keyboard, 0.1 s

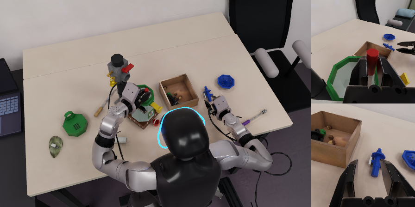R 240 1009 647, -43 25 87, 85 -21 48, 32. L -34 847 578, 61 26 75, 77 0 -63, 15. Camera 1067, 0 85 53, 100 0 0

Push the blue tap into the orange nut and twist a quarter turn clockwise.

R> d5 f7 s5 k2 e3 j2 L> x15
